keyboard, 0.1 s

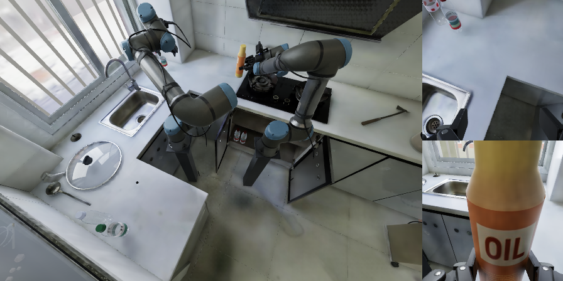R 197 728 1084, -90 42 14, 15 0 99, 57. L -280 557 957, 2 87 49, 100 2 -7, 87. Camera 977, -2 85 52, 100 3 0

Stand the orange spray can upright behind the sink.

R> x40 L> d13 f3 w17 i1 e4 l1
